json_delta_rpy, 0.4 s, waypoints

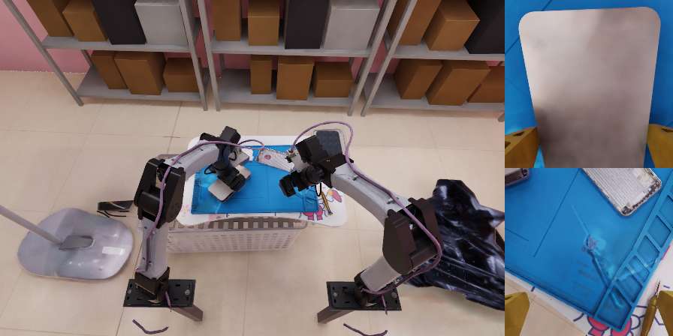R 334 -125 126, 37 22 -90, 51 -86 0, 94. L 388 117 40, 11 -11 -99, -66 -75 1, 78. Camera -153 7 956, 54 2 -84, 2 -100 -2

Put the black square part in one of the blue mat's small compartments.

{"right": {"position": {"x": -0.1, "y": 0.0, "z": -0.1}}, "left": {"position": {"x": -2.9, "y": 21.4, "z": 56.1}, "rotation": {"roll": -1.8, "pitch": -3.8, "yaw": 0.0}, "grip": 0.80}}
